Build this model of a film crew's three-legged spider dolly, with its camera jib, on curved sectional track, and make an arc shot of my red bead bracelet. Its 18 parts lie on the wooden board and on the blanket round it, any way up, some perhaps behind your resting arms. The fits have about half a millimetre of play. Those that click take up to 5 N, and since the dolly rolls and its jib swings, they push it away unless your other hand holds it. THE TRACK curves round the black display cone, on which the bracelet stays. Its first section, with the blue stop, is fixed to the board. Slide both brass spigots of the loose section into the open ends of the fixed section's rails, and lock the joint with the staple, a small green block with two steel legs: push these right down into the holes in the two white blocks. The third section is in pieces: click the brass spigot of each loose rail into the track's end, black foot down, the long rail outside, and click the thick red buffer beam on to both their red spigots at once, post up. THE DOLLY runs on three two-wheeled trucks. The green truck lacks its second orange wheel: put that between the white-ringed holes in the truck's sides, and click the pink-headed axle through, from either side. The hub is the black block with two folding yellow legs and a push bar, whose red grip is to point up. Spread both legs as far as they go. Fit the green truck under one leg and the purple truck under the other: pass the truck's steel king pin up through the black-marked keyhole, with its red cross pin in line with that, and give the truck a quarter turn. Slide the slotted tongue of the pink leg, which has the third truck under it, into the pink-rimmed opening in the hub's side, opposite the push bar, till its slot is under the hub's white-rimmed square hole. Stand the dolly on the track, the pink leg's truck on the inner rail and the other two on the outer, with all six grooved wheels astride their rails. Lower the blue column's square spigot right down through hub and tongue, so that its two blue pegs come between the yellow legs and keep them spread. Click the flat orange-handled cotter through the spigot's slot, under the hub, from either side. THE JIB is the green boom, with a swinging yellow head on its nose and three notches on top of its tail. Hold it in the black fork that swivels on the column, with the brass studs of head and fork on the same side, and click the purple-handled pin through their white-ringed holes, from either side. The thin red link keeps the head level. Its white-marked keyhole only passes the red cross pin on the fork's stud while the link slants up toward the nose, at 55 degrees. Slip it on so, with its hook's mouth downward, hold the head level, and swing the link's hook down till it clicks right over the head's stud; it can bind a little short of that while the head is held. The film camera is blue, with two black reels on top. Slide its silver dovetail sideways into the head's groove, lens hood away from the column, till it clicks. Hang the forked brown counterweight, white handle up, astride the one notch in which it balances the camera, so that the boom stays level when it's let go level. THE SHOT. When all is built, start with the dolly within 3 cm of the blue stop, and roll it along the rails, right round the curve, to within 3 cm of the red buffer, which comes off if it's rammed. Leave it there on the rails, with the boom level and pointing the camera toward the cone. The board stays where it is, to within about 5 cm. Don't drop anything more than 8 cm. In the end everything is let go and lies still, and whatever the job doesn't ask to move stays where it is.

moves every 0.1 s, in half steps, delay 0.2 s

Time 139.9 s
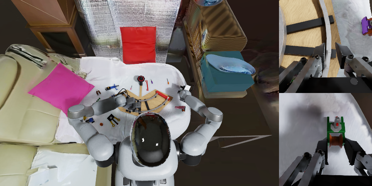C562 R614845432517584552590509457030e623731320 L506828374557582501505498400023e399724325

R505496505
R503496505
R501494504
R501494504
R503494505
R504496503
R502496502
R502496502
R502496502
R504496503
R504496503
R504496503
R504496503
R504496503
R501496504
hold
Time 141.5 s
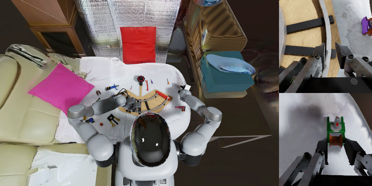C562 R615844432517584552590509456030e622731320 L506828374557582501505498400023e399724325

hold
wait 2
R500506500
R500512500
R500512498
R503514496
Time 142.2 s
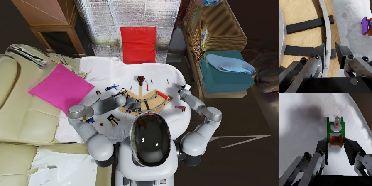C562 R615845433517584552590509457030e622731321 L506828374557582501505498400023e399724325

R502516498
R501514496
R500500500
R500500500
hold
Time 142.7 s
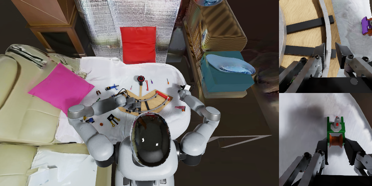C562 R615846434517583553590509456030e620732321 L506828374557582501505498400023e399724325

hold
R500502498
R500502498
R500502498502500500517
R500502498502500500517
R501502496500500500515
R500502498500500500505
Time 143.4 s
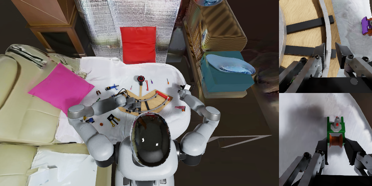C562 R615846434517583553589510456040e620732321 L506828374557582501505498400023e399724325

hold
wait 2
R496486489509500495500
R493472481518502491500
R486478474526502488500
R479486479530500486500
